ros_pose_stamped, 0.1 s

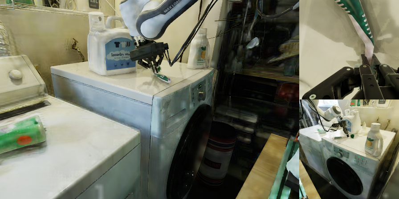R 653 -6 20, 2 -54 -84, 76 56 -34, 10. Camera 84 630 210, 63 -67 -38, -71 -70 5
pose: {position: {x: 0.6534, y: -0.0056, z: 0.0202}, orientation: {x: 0.398, y: 0.873, z: -0.252, w: 0.127}}
gripper: {position: 0.0103}

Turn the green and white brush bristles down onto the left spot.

pose: {position: {x: 0.6509, y: -0.0047, z: 0.0446}, orientation: {x: 0.404, y: 0.877, z: -0.226, w: 0.129}}
gripper: {position: 0.0005}
